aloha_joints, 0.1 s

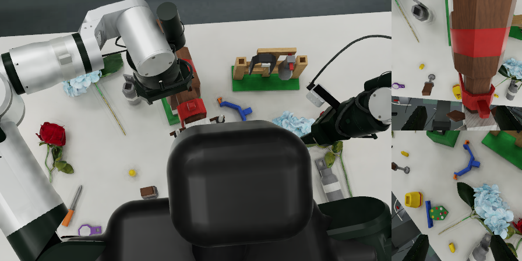R joints -46 -101 64 -114 -122 38 -121, 249 -286 224, 1 49 -87, 59 -71 -39, 76. L joints -112 56 -84 -100 107 75 8, 339 63 346, -10 -11 -99, 23 -97 9, 82. Camera 60 26 1192, 22 -2 -98, -8 -100 0
[-1.957, 0.980, -1.475, -1.749, 1.870, 1.305, 0.139, 0.95, -0.802, -1.762, 1.116, -1.996, -2.131, 0.656, -2.118, 0.87]

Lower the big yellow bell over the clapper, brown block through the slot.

[-1.973, 1.128, -1.521, -2.042, 1.602, 1.179, 0.022, 0.94, -0.802, -1.762, 1.116, -1.996, -2.131, 0.656, -2.118, 0.88]
